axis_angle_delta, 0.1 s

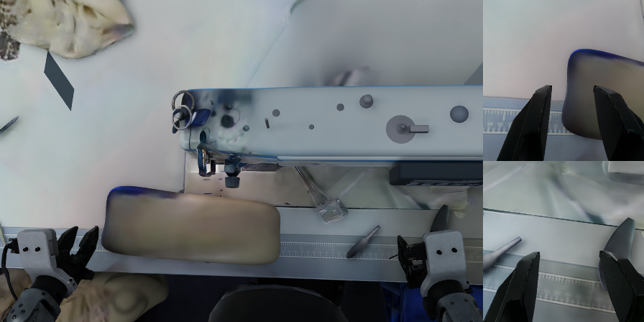R 163 -188 35, 67 18 -72, 19 -98 -7, 46. L 145 342 65, 75 -11 -65, 4 -98 21, 33. Camera 152 3 861, 15 11 -98, 5 -99 -10

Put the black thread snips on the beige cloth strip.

right position: 0.0 -1.3 0.2; rotation: -0.31 -0.14 -0.94 3.2; gripper: 4.7
left position: 0.0 0.0 0.0; rotation: -0.68 -0.28 -0.68 0.1; gripper: 3.3
